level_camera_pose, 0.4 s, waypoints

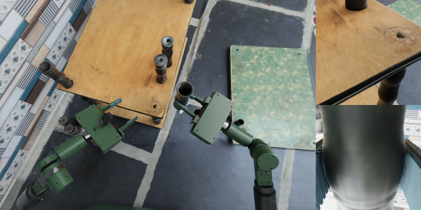R 57 521 179, -83 -14 54, -54 0 -84, 42. L -140 593 160, 69 34 63, 67 1 -74, 86. Base. Camera 1009, -4 96 29, 100 4 0
R514630295417486554446500416042 L465648290569534563567501426086 B500500500

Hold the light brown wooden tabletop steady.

R514630295417487554446500416000 L465648290569534563567501426080
